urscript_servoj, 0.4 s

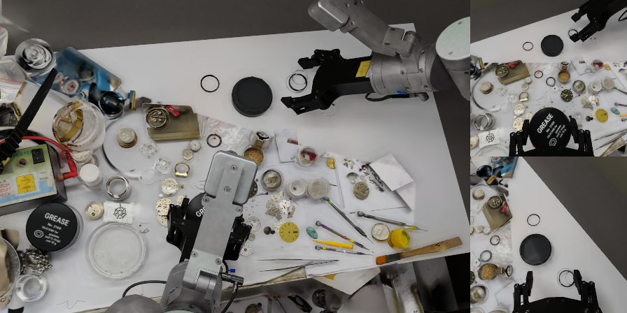R joints 37 31 -36 -71 16 44 40, 565 -185 55, 43 46 -78, 70 -72 -4, 65. L joints -35 36 59 -113 -81 51 43, 421 18 86, 52 -38 -77, -59 -80 0, 64. Camera 351 90 702, 21 -21 -96, -37 -92 12
servoj([0.6432, 0.5493, -0.6223, -1.2318, 0.2762, 0.7691, 0.7066]) # right
rq_move(19) # right
servoj([-0.6139, 0.6300, 1.0362, -1.9669, -1.4088, 0.8916, 0.7434]) # left
rq_move(20) # left

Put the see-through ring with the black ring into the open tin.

servoj([0.6470, 0.4370, -0.5432, -1.2548, 0.2812, 1.0787, 0.4981]) # right
rq_move(45) # right
rq_move(170) # left
